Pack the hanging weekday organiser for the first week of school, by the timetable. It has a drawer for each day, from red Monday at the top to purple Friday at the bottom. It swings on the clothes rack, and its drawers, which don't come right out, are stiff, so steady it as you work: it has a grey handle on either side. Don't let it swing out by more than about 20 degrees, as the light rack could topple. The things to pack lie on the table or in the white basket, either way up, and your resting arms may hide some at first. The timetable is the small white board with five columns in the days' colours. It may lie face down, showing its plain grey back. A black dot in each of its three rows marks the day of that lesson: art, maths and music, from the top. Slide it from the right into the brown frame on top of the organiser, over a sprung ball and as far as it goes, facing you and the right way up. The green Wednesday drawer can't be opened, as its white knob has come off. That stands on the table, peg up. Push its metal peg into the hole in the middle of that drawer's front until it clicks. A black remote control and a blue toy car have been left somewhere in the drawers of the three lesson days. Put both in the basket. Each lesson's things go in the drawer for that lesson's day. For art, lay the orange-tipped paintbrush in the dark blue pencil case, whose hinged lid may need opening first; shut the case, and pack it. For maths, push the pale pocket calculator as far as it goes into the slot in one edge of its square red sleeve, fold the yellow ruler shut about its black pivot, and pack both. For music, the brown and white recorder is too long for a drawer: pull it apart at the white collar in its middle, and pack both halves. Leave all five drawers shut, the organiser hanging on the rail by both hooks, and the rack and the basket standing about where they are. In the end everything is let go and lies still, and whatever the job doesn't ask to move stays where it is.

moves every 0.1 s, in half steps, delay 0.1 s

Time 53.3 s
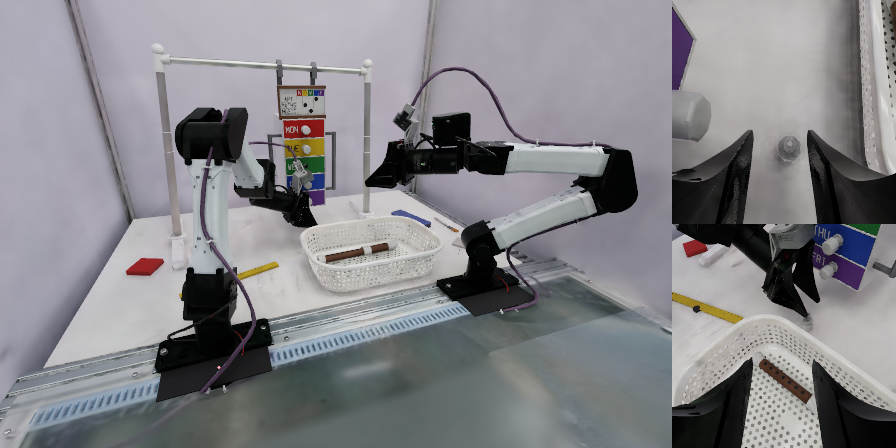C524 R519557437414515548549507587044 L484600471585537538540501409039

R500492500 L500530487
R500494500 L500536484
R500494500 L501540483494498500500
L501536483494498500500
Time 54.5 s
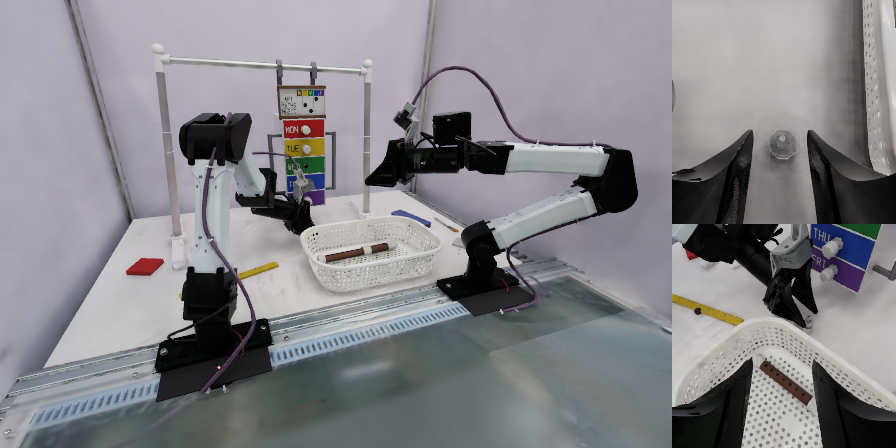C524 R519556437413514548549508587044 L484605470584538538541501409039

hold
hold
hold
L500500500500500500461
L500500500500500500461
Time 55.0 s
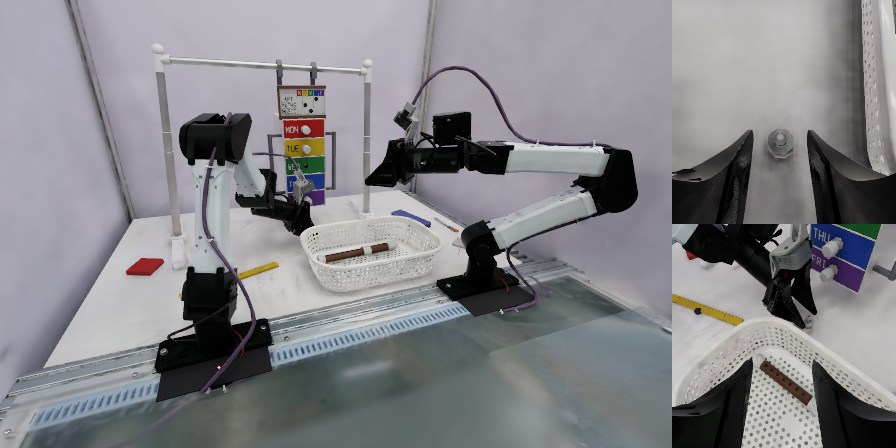C524 R519556437413514548549508587044 L484605470584538538541500409027

L500500500500500500473
L500500500500500500491
L500500500500500500491
L500500500500500500491
L498468499
L497438497498500499491
L479404488490494494491
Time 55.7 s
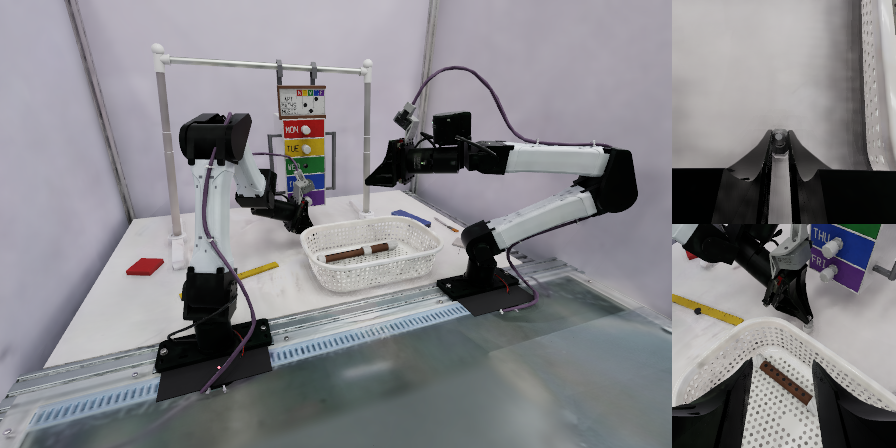C524 R519556437413514548549508587044 L484605469584539537541499409009

L460372482485488490491
L437350478479480482491
L421348470473476477491
L430368456465476470491
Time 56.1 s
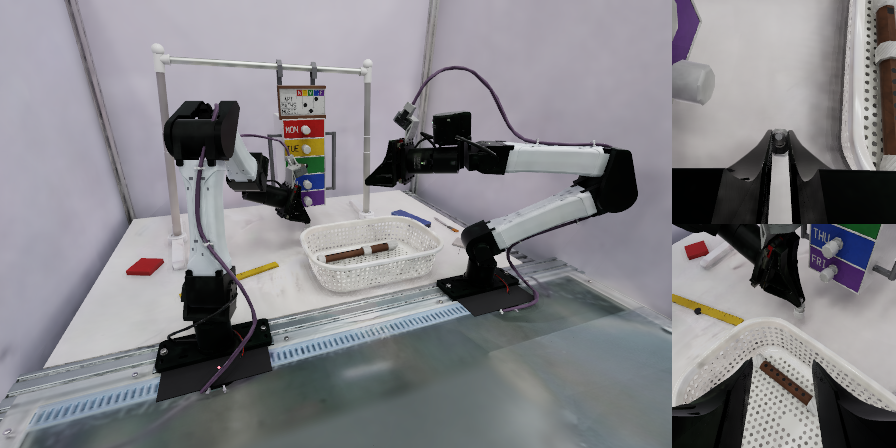C524 R519556437413514548549508587044 L476589467582539542549489414009

L447386445459478468491
L478408437457480464491
L498416438459482462491
L520430439461480462491
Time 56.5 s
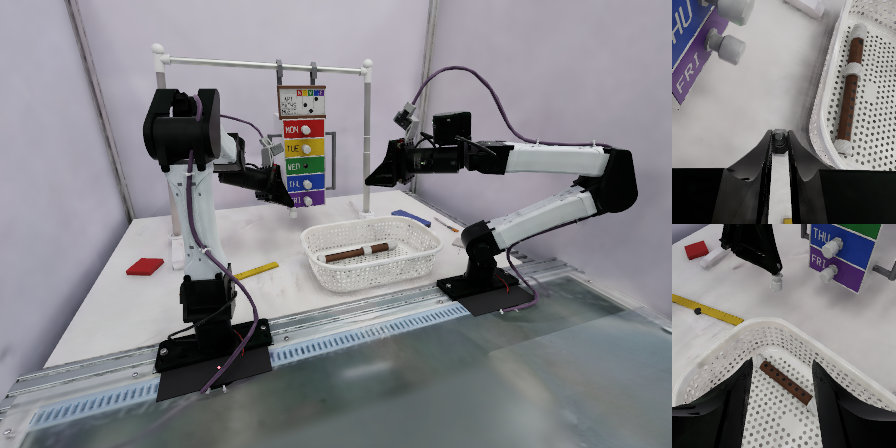C524 R519556437413514548549508587044 L468577461581537546558467425009

L536448433461480459491
L554468433461478459491
L569472443465478460491
L578472454470478461491
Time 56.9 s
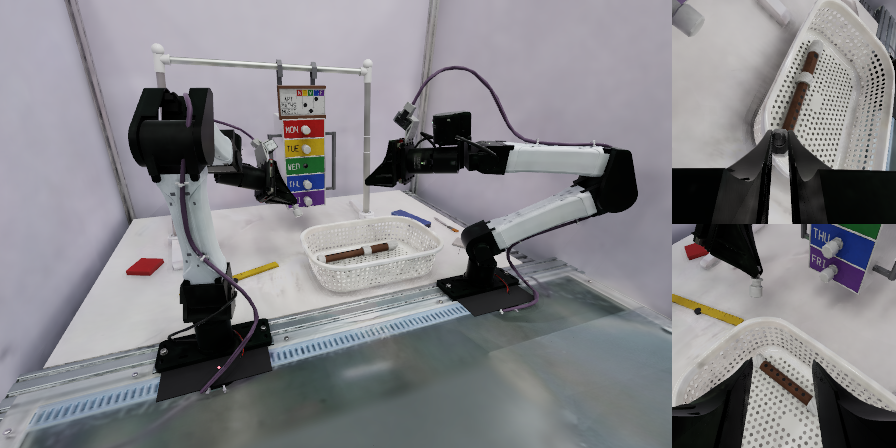C524 R519556437413514548549508587044 L474575449582533547557441443009

L578472464474474462491
L551470486485476471491
L551462496488474471491
L551454501487472468491
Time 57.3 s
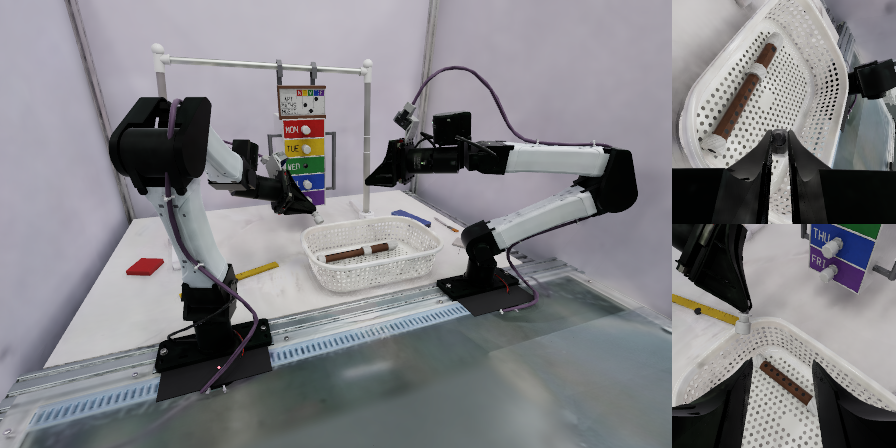C524 R519556437413514548549508587044 L485576441583530548551424460009

L560448501483472465491
L563440503480474459491
L556424521479472456491
L549416531479472453491
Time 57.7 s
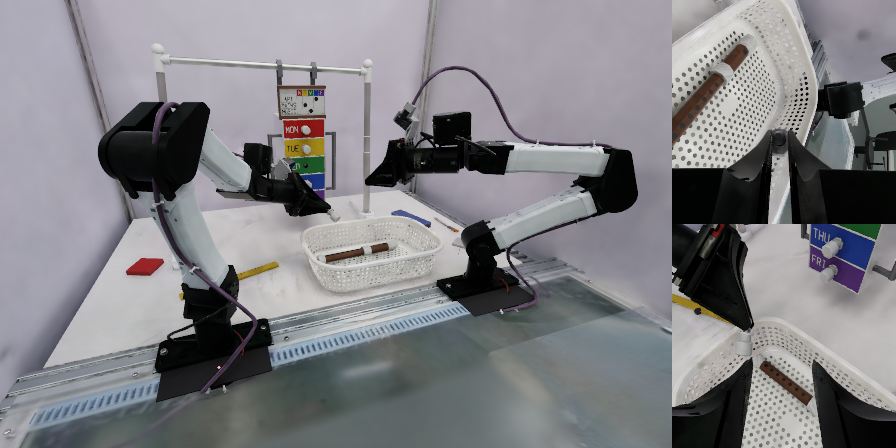C524 R519556437413514548549508587044 L495573439582526551542412477009

L547410537478472452491
L545406543478474452491
L545402549478474452491
L547392553480476449491
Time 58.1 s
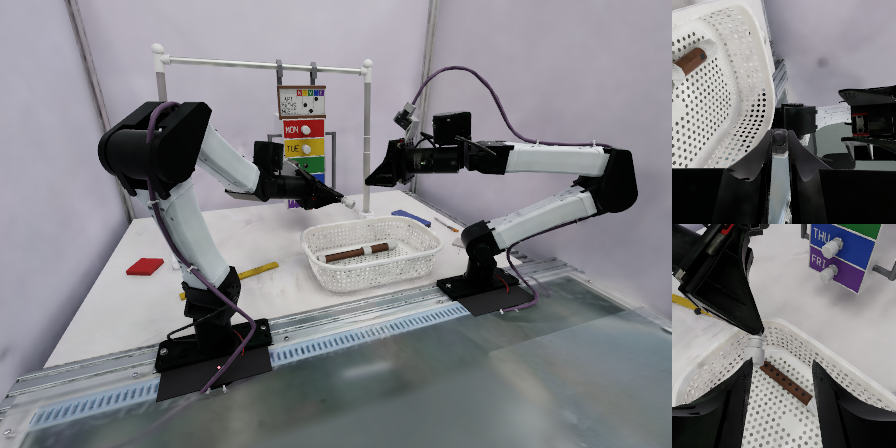C524 R519556437413514548549508587044 L503567441580521556527404498009

L532404543491480461491
L516422534500484472491
L502440525507488482491
L500446521513492488491
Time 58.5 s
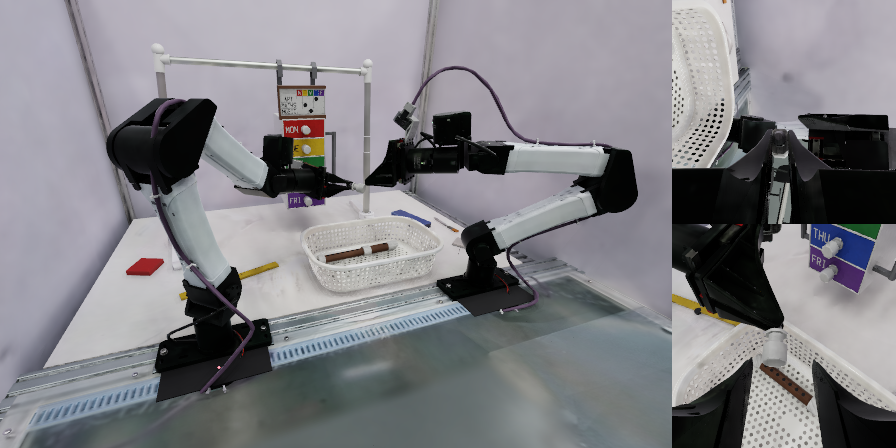C524 R519556437413514548549508587044 L507562444579517559514401509009

L500448518516494490491
L501450517518496491491
L501454514516496493491
L502468510512498495491
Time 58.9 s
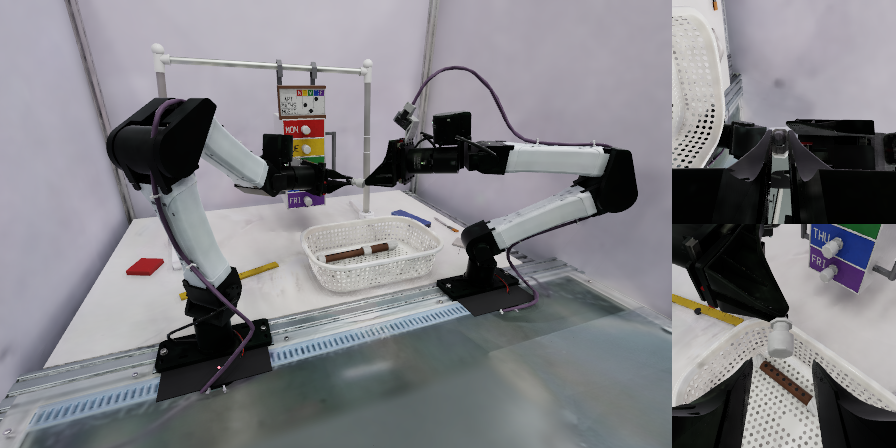C524 R519556437413514548549508587044 L507557446578512561511401506009

L500484506507498498491
hold
hold
L501504498
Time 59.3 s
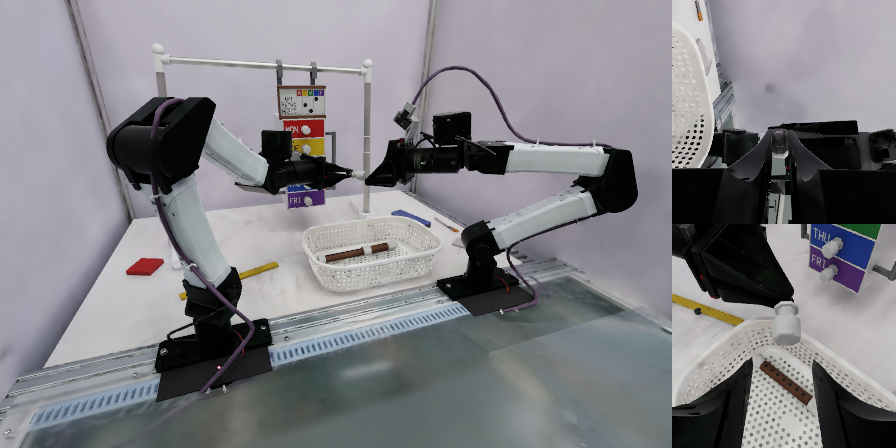C524 R519556437413514548549508587044 L507555447578509562509400502009

L501504498
L501504498
L501504498
L501504498
L501504498
L501504498
L500504500
L498504499
R492498506 L498504499
R483498514 L498504499
R482496511 L498504499
R480492514 L500504500
R479488509503496503500
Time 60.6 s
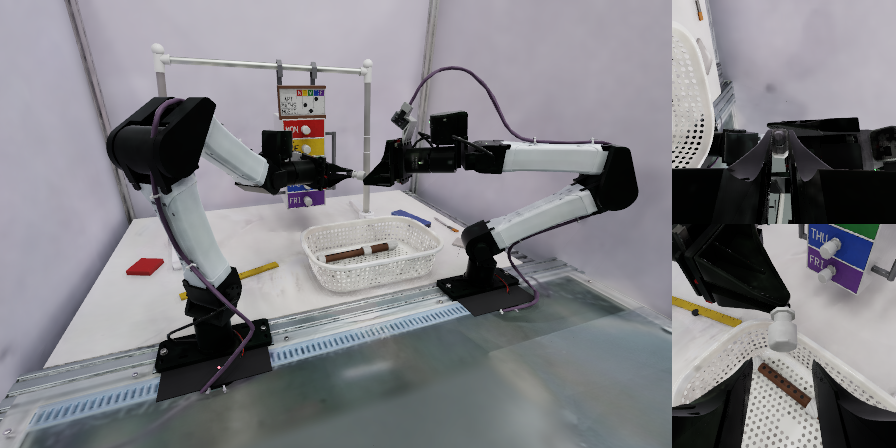C524 R517557439414516548550508586044 L507555447578509562510400503009

R480484512503496505500
R485480508503498505500
R484484507503498505500
R484484507503498505500
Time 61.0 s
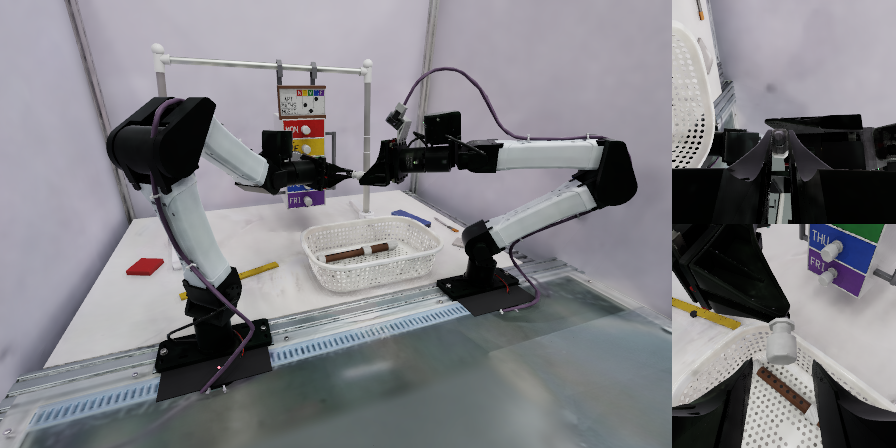C524 R515557440414516548549507587044 L507555447578509562510401503009

R482486509
R484486510
R489482507
R492482504
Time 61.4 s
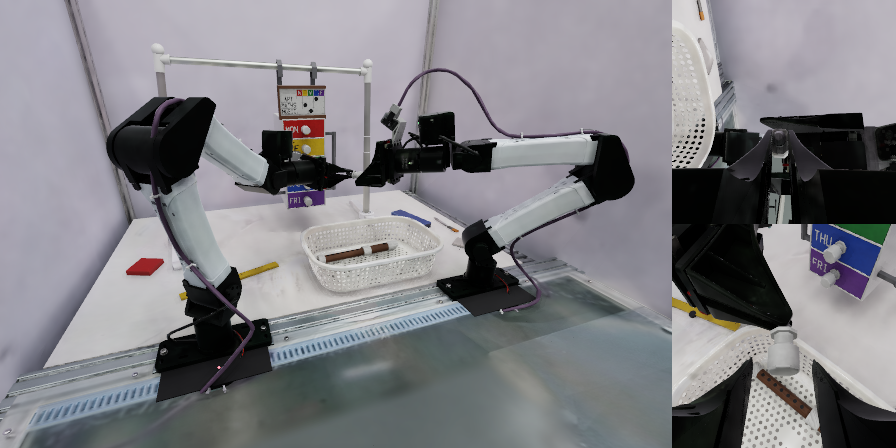C524 R513557441413516547549507587044 L507555447578509562510401503009

R495484503
R497486503
R497490503
R497490503
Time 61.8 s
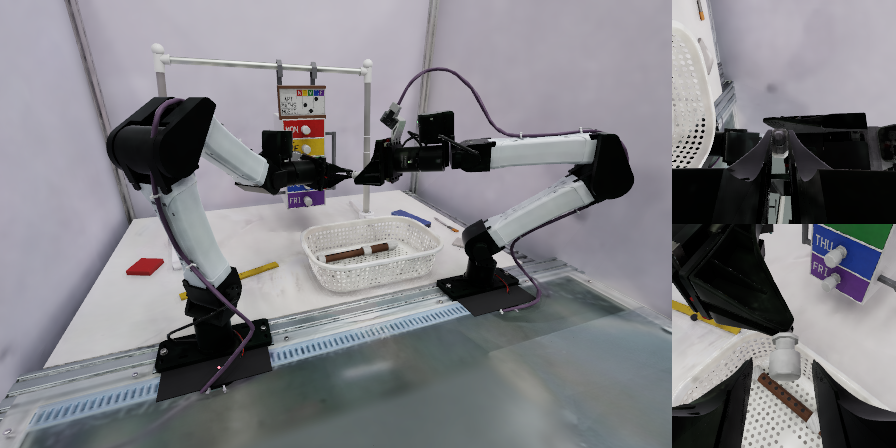C524 R513556441413515547549507587044 L507555447578509562510401503009

R497490503
R499494502
hold
hold
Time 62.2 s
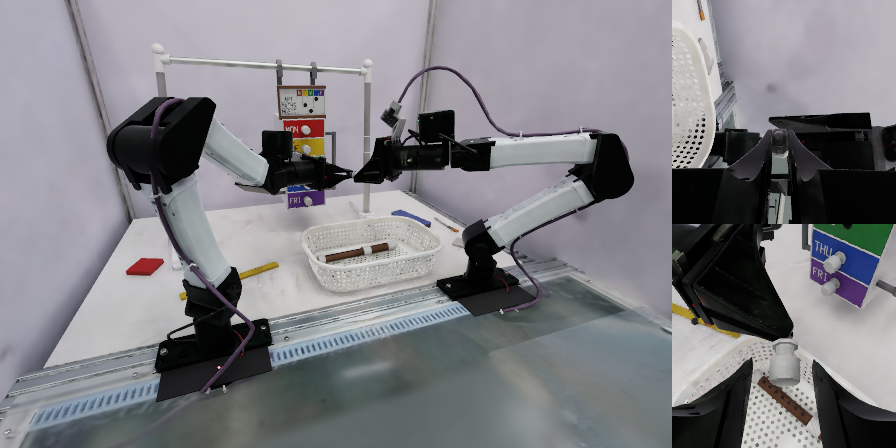C524 R512555442413514547548507587044 L507555447578509562510401503009

hold
hold
R500502500498500499460
R500502500498500499460
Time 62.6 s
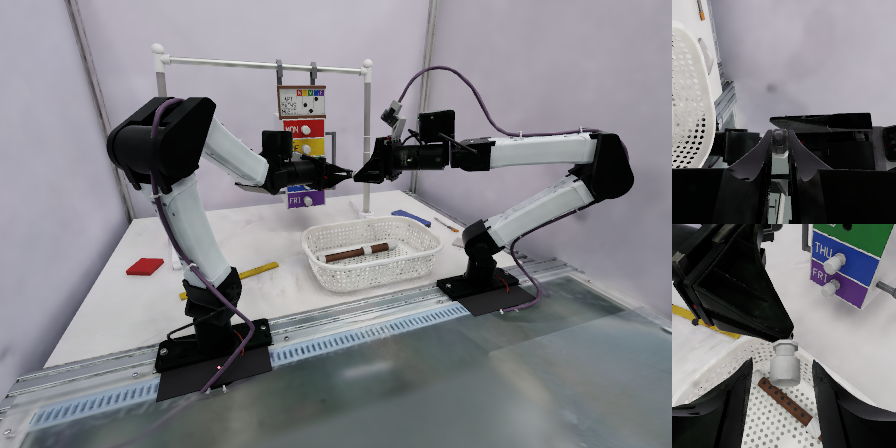C524 R512555442413514547548507587032 L507555447578509562510401503009

R500502500500500500468
R500502497498498499479
R500502497498498499479
R500502497498498499479
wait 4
L498500499500500500521
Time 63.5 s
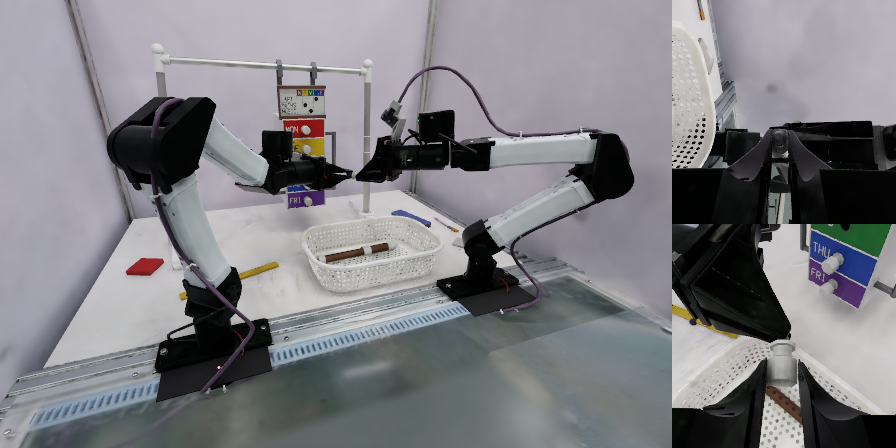C524 R512555442413514548549507587022 L507555447578510562510401503009

L498500499500500500521
L498500499500500500520
R502504501
R502504504
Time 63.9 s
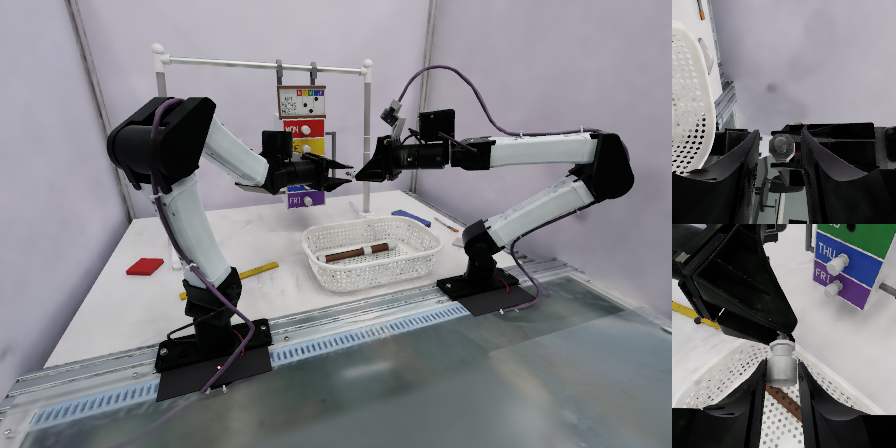C524 R512555441412514546547507588022 L507555447578510562510401503029

R502504504
R502502504
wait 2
L477498512
L452496525
L431498536509498511500
L422498536517498520500
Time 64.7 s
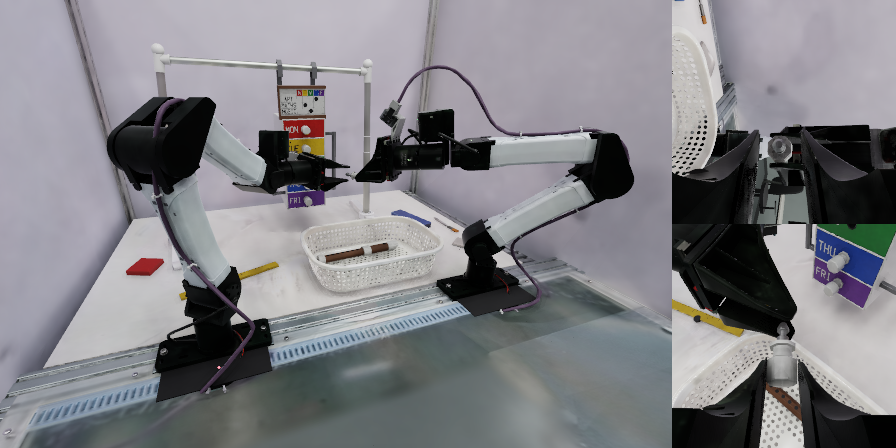C524 R512555441412515546547507588022 L501555450576509564510401502029

R495502525494514508490 L435500524525500532500
R487506547486524514490 L447504513532500540500
R481504565480532520490 L452508507535500543500
R478498576478538526490 L451504505538498545500
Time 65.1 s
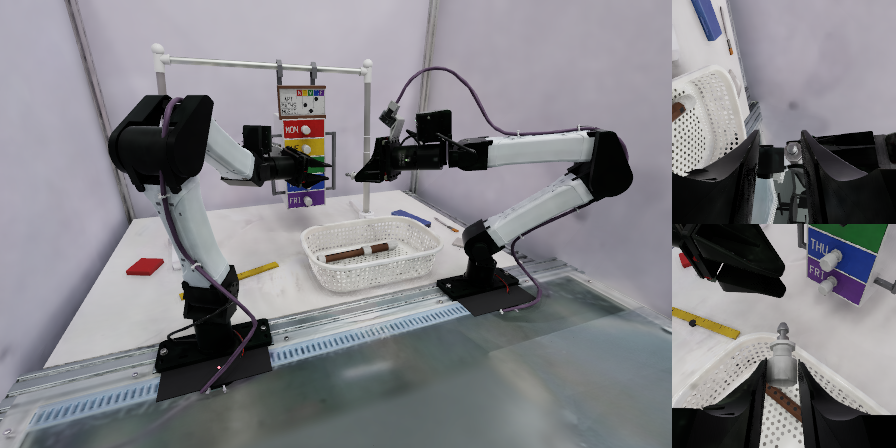C524 R511557446416516552554511583022 L491556455572513568526404491029

R478494576477538530490 L445496509541496545510
R478484573479538534490 L444494510542494546510
R474472575480540539490 L443492512543494545508
R468466575482540540490 L442494513542494546500
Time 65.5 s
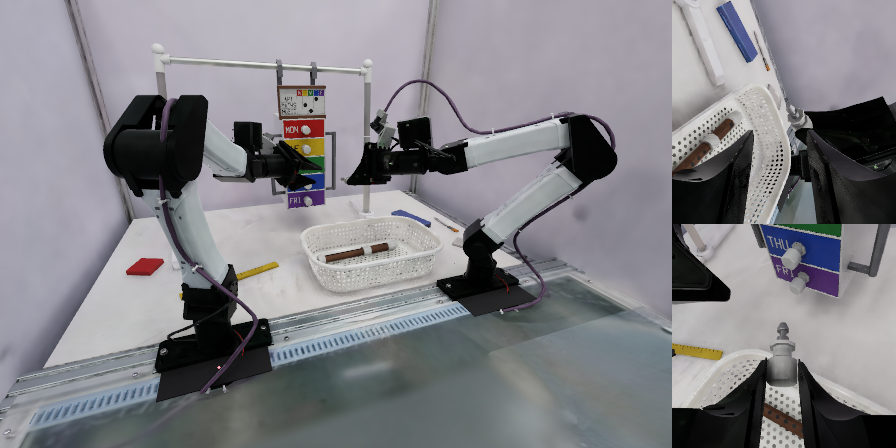C524 R508562457427519565568524569022 L484557456567515573545414476039

R456466570482542540490 L442496516542492546500
R449468569482542540490 L442498516542492546500
R435470558480540539490 L443496517541492545500
R425472549482538537490 L443498517539492541500
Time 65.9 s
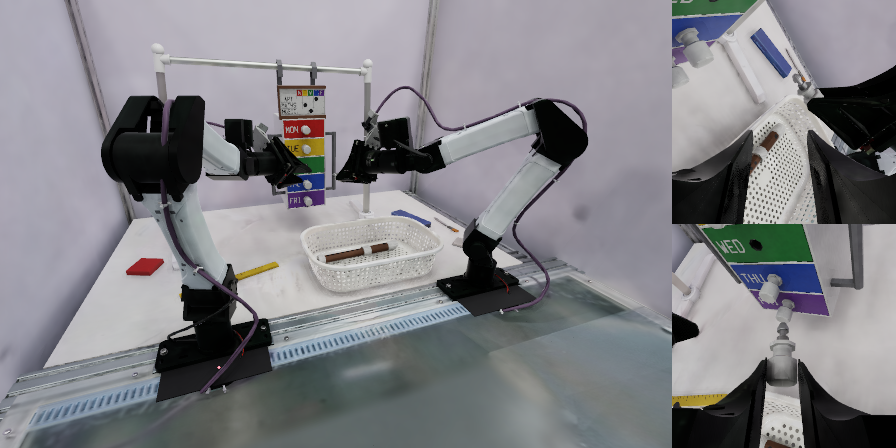C524 R499562467439519577576539552022 L476557458562514577562431463039

R435474534486532532490 L452498517531492534500
R428478520488528529490 L455498519531492531500
R426482516488526527490 L455498522531492531500
R420482517489526525490 L454498524532492530500
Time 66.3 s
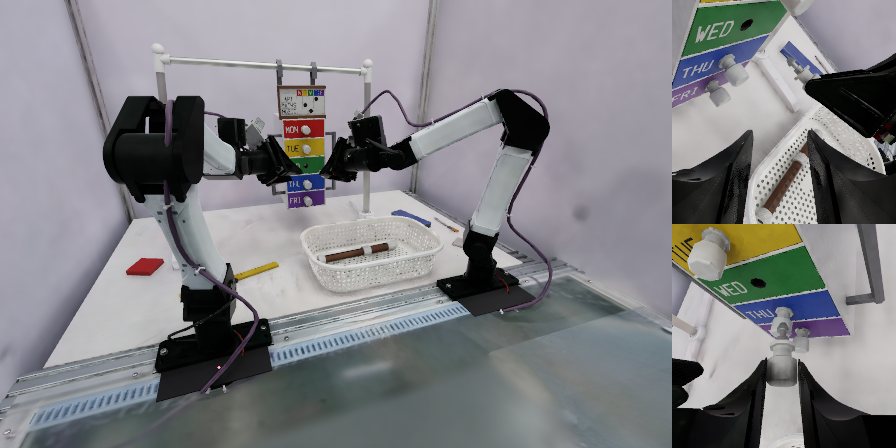C524 R488560472448519584578550537022 L470557461558513581573448456039

R447490510493518518490 L442502535534490534500
R479496503494512510490 L436508545536490538500
R504500498496508505490 L432514552535490540500
R505496497 L436514554531492537500
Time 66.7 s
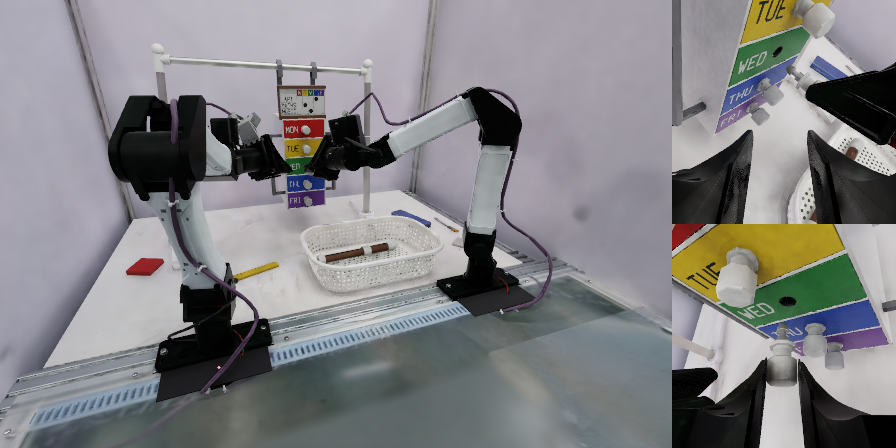C524 R480559474453518587577557530022 L461558466552509585582467453039

R504498495 L446502548533494533500
R502498494 L466488534527498523500
R501498493 L474480531526500519500
R500498494 L478476526524500518500
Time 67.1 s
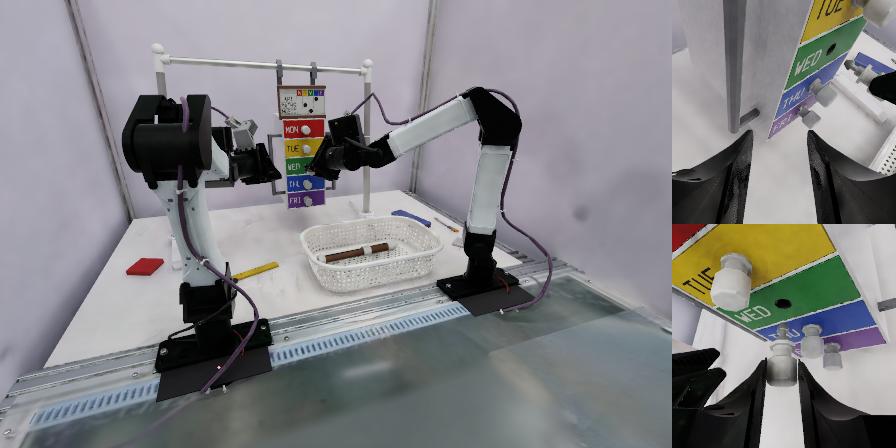C524 R481560474454518587577557528022 L455561472548508587587482454039

R500496494 L477478527521500515500
R501496498 L476484525518498513500
R500494500 L479484522517500511500
R500494500 L480486520515500510500
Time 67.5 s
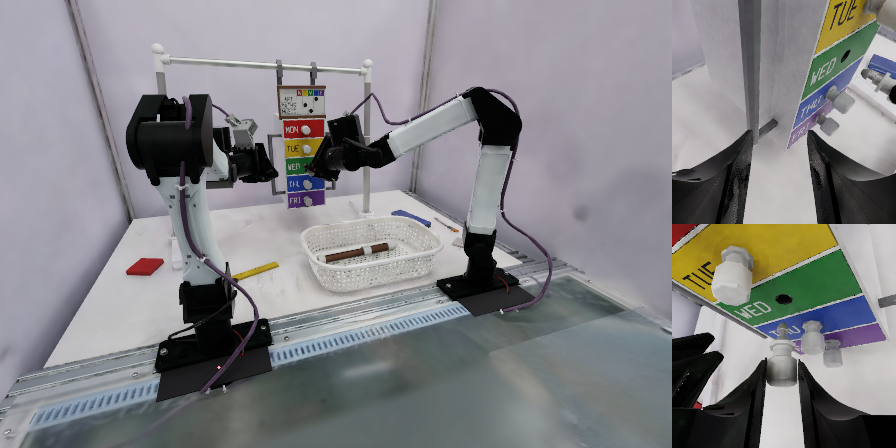C524 R481560473454519587577557528022 L452560475547505588588491454039

R500494500 L480484520515500510500
R500496500 L480486520515500510500
L484486518512500508500
L488486514509500505500
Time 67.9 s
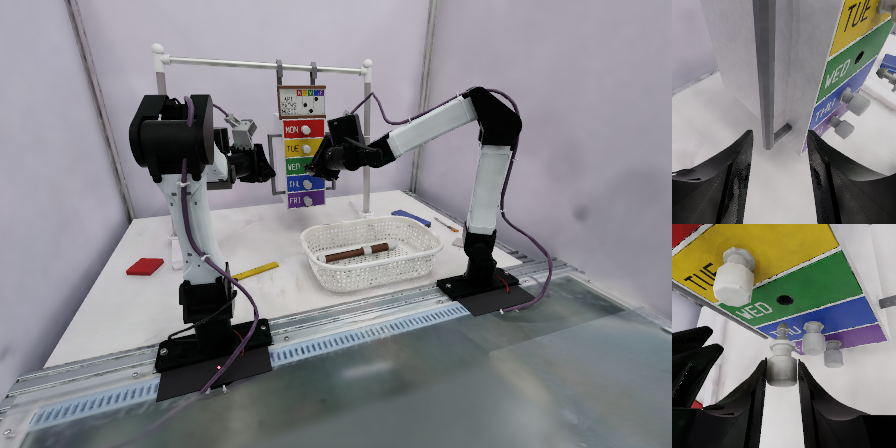C524 R481560473454518587577557528022 L450560477546503589589497454039

L492486509507500504500
L495488506506500502500
L495488506
L495488506
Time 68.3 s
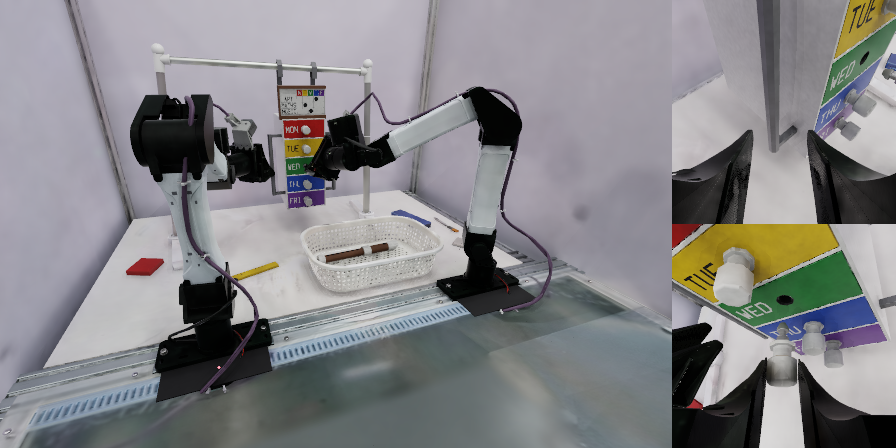C524 R481560473454518587577557528022 L449560477546502589589499454039

L495490506
L496494505
hold
hold
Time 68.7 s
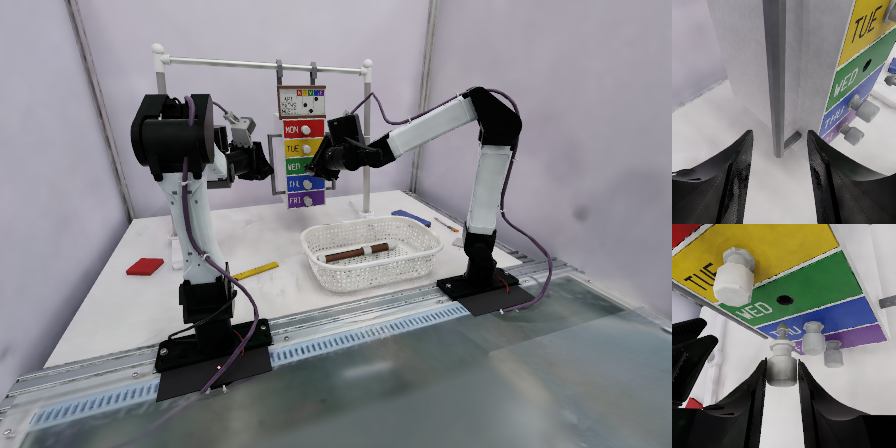C524 R481560473454518587577557528022 L449558478546501589589500454039

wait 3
R500498506
R499498510502502501490
R498498514
R497496519
R496498523502504501490
R493500523
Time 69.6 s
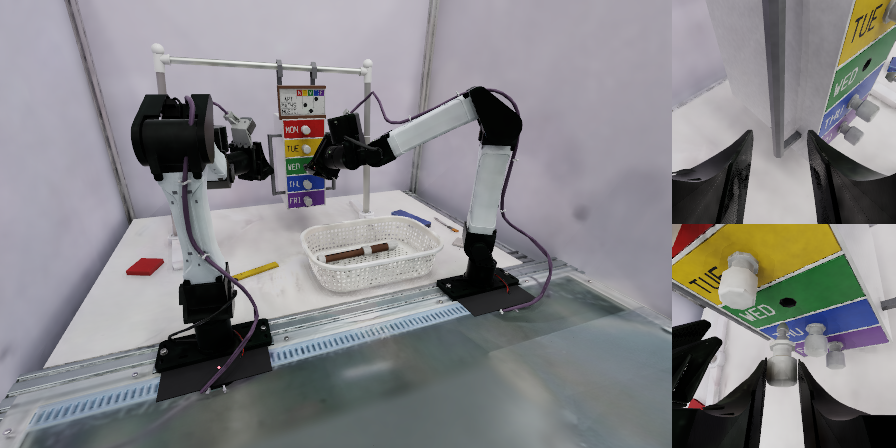C524 R480558473454517587576558529022 L449558478546501589589500454039

R494506529501506498490
R493514533500506497490
R492520535498506496490 L505502512502502501500
R492528535500506494490 L508502525503504500500
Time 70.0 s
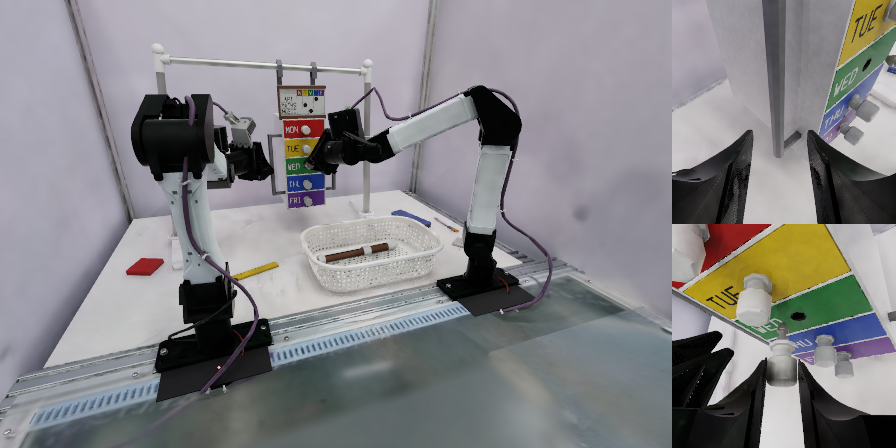C524 R480555475455515588575560528022 L449558478546501589589500454039

R493532530498506493490 L508502525
R492532528498504493490 L515500523
R492528528500504494490 L519494518504504501500
R492528528500504494490 L517490520504504501500
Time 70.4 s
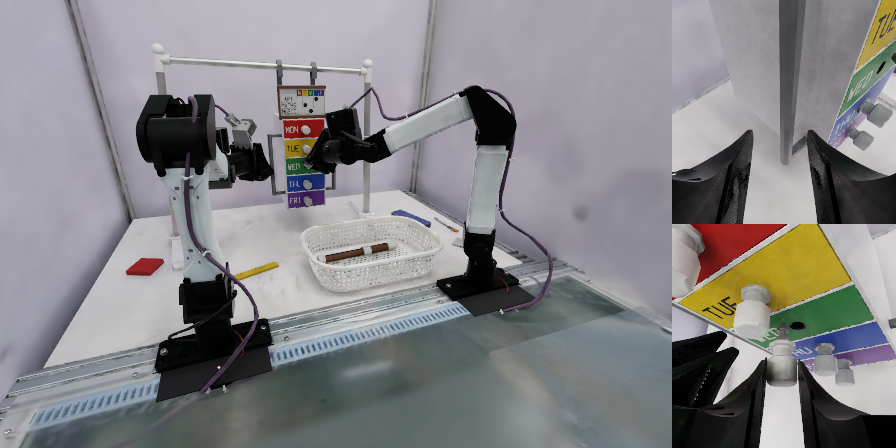C524 R479555477456515588575560527022 L448559482546501589589500454039

R495530525498504493490 L517494514
R495528522500504494490 L515498513
R494528519500504494490 L517498511
R497528519500504494490 L518498516
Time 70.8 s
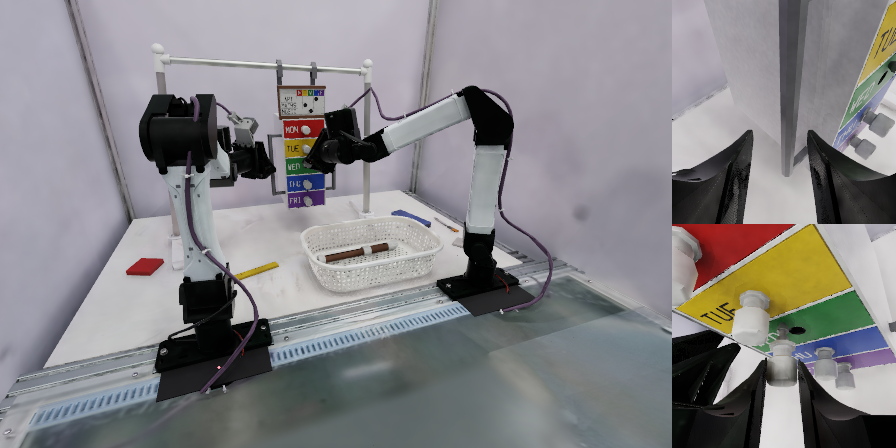C524 R479555478457516589576560527022 L450559485548500588588501452039

R497528519500504494490 L519500518
R499526517500502494490 L515502513
R500514513 L509500508
R500502506 L505500504
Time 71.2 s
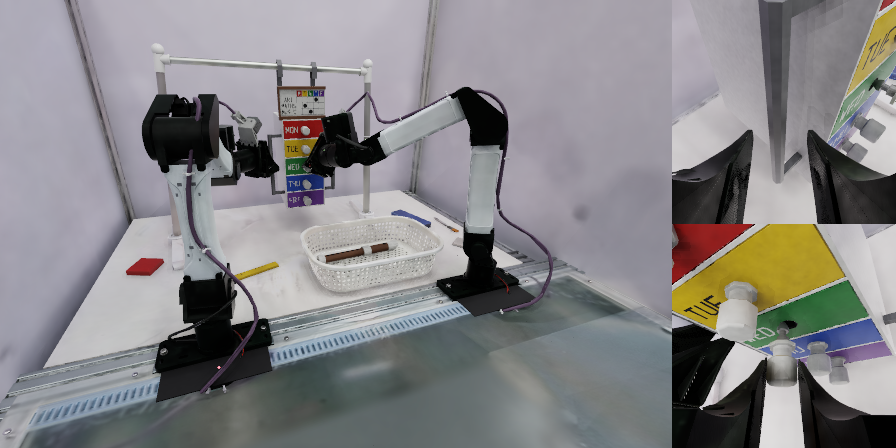C524 R478559481459518589578558525022 L452559486549500587587501451039

R498496499 L505500504
R498496496 L503498503
R498496496 L503500503502498501461
R497496497 L503500503502498501461
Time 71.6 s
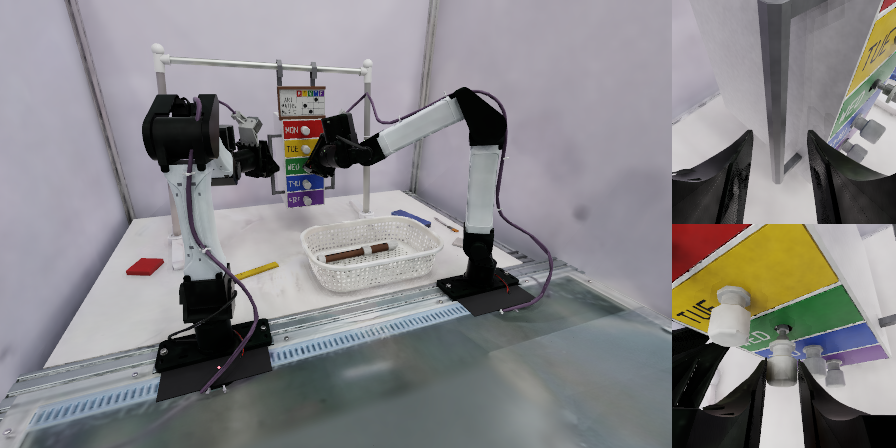C524 R479559481459518589578557525022 L452558487549500587587501451028

R497496497 L504500501502498501473
R497496497 L506500500501500498489
R498496496 L506500500500500497489
R497496497 L506500500500500497488
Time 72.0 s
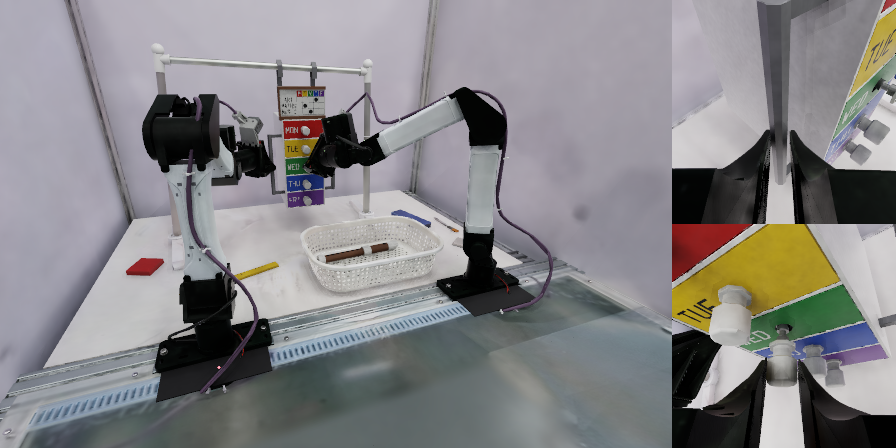C524 R479559481459517589578557525022 L451558487548499588588503452012

R497498497 L504500498
R498498499 L504500498
hold
hold
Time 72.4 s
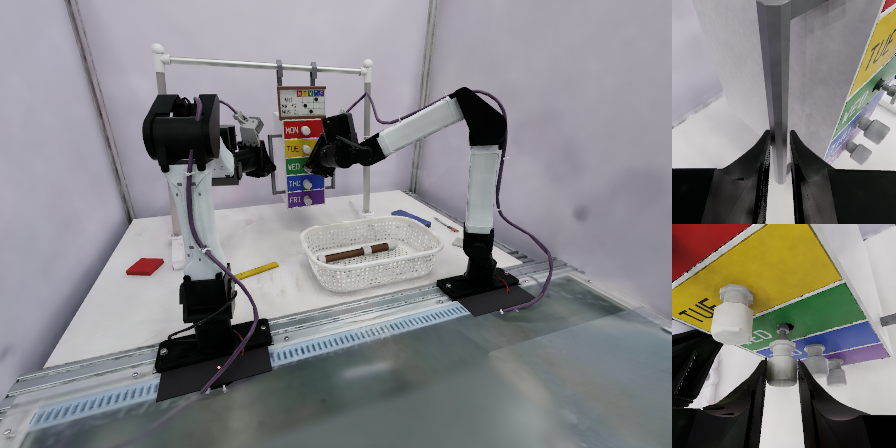C524 R479559481459517589578557525022 L452559487547499588588503453012

hold
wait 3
R502498491
R504498485
R508498481499498502490
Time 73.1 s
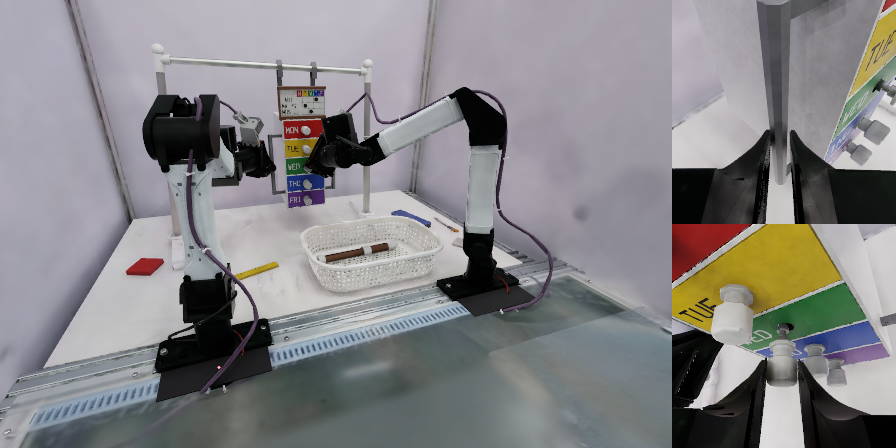C524 R479559481459517589578557525022 L452559487547499588588503453012

R509500477
R509498477
R510500472498494499490
R512502471
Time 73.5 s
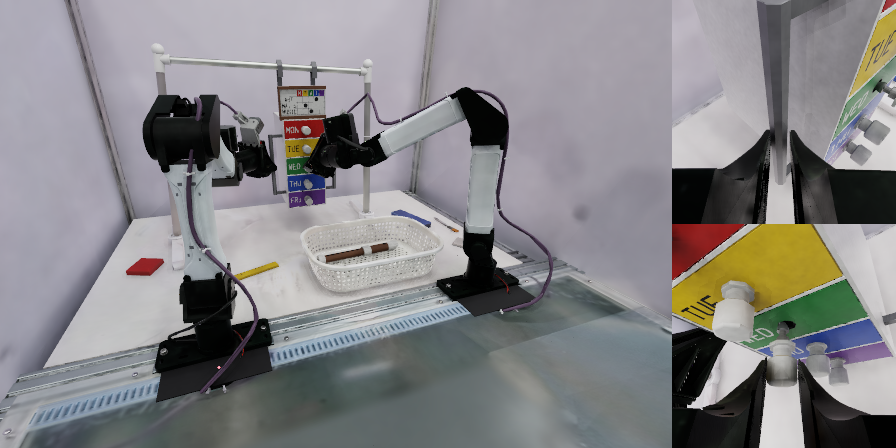C524 R479559480458516589577558526022 L452559487547499588588502453012

R515504473
R514508478
R510512482497498495490
R509512484497498495490
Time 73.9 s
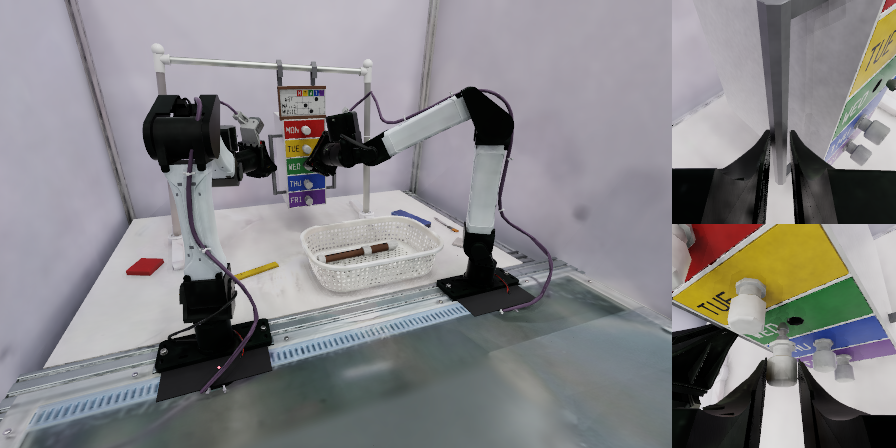C524 R479557478456515589576559528022 L452559487547499588588502453012

R507508485
R506508487
R506508490
R506510490
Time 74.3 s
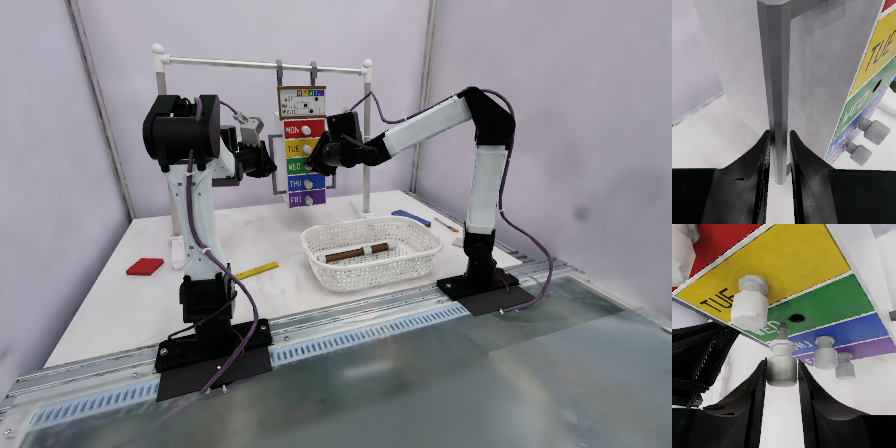C524 R479557477455515588575559528022 L452559487547499588588502453012

R506510490
R508510491
R506510492
R507510495
R504512498
R503510500
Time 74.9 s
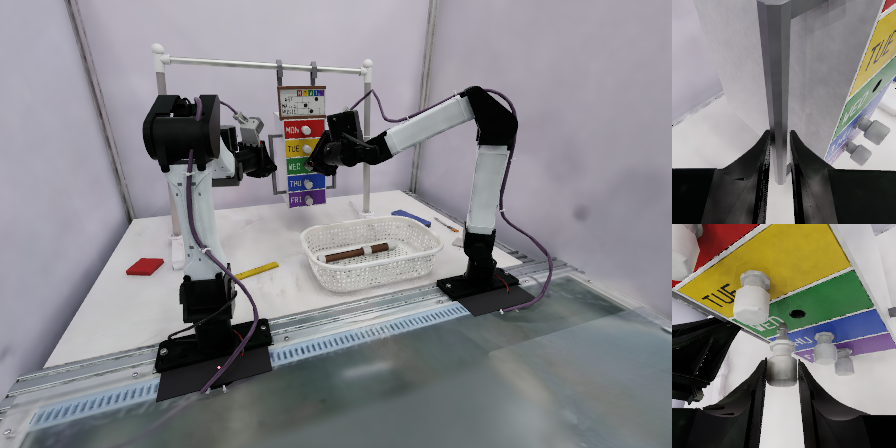C524 R480557476455517588576558528022 L452559487547499588588502453012

R503506500
hold
hold
hold
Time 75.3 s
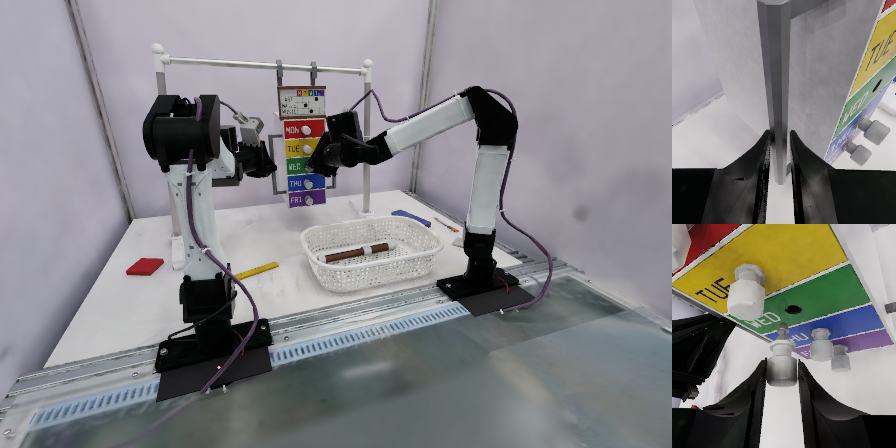C524 R480558476455518588577558528022 L452559487547499588588502453012

R503502505
R504500508502502501490
R501500514502504501490
R499496520
R495494525502506504490
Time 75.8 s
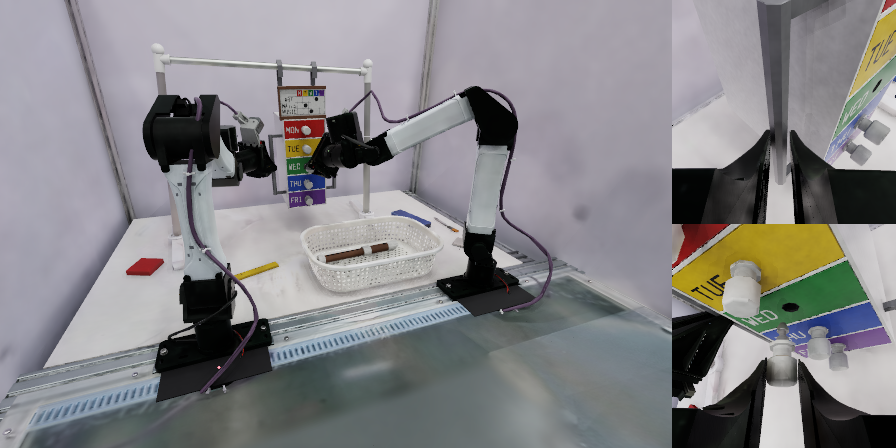C524 R480558476455518588577557527022 L452559487547499588588502453012

R494494529502506504490
R490494531502506504490
R487494537502508504490
R487492537502508504490
R487490531502506504490
R491488526502506504490
R492488525502506504490
